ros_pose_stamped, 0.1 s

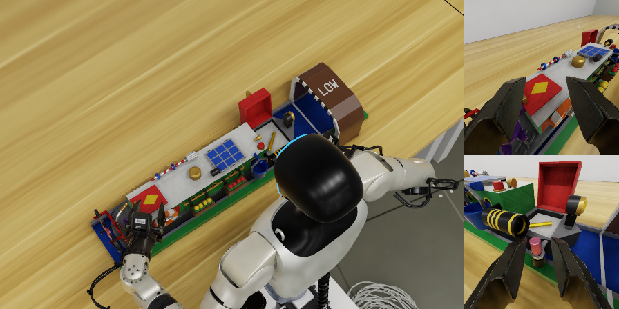R 230 -211 66, 86 44 -24, 46 -89 0, 28. L 289 176 152, 70 -69 -19, -71 -71 -1, 45. Camera -308 417 1554, 37 -29 -88, -62 -79 0
right_pose: {position: {x: 0.2300, y: -0.2106, z: 0.0655}, orientation: {x: -0.764, y: -0.186, z: -0.601, w: 0.145}}
right_gripper: {position: 0.0278}
left_pose: {position: {x: 0.2885, y: 0.1760, z: 0.1518}, orientation: {x: 0.713, y: -0.297, z: 0.588, w: 0.240}}
left_gripper: {position: 0.0446}

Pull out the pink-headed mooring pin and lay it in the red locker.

right_pose: {position: {x: 0.2303, y: -0.2085, z: 0.0581}, orientation: {x: -0.771, y: -0.185, z: -0.593, w: 0.142}}
right_gripper: {position: 0.0282}
left_pose: {position: {x: 0.2885, y: 0.1761, z: 0.1517}, orientation: {x: 0.713, y: -0.297, z: 0.588, w: 0.240}}
left_gripper: {position: 0.0453}
